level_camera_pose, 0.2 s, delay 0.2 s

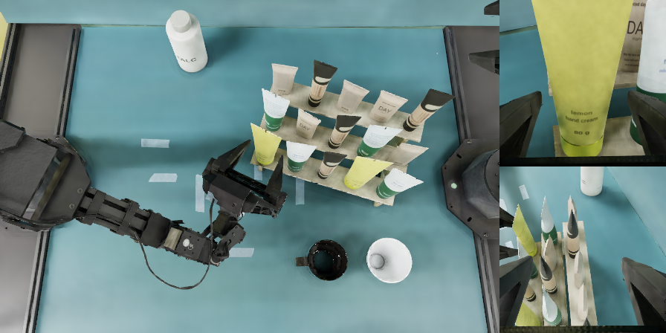R 257 375 258, -79 51 35, 41 0 91, 62. L 7 673 216, 45 13 88, 89 -2 -46, 62. Camera 778, -3 96 27, 100 3 0
R564594314421551535541500591062 L502668304545513588589498454062

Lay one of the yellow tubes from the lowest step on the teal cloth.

R564594315421551535541500591062 L503672306545514588589501455062
